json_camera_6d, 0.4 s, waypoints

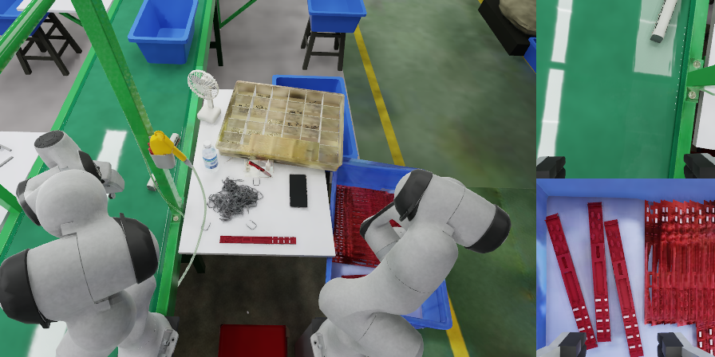R 472 322 1203, -1 56 83, 14 -82 56, 47. L -551 60 1012, -3 56 83, 99 -12 12, 78. Camera 1158, 3 -56 -83
{"right": {"position": [0.472, 0.322, 1.203], "rotation": [-0.989, -0.127, 0.069, 0.144, -0.817, 0.558], "gripper": 0.047}, "left": {"position": [-0.551, 0.060, 1.012], "rotation": [-0.163, -0.818, 0.551, 0.986, -0.118, 0.116], "gripper": 0.078}}

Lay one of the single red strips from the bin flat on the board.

{"right": {"position": [0.477, 0.382, 1.290], "rotation": [-0.998, 0.031, -0.054, -0.056, -0.826, 0.561], "gripper": 0.047}, "left": {"position": [-0.551, 0.060, 1.011], "rotation": [-0.164, -0.818, 0.552, 0.986, -0.119, 0.116], "gripper": 0.078}}
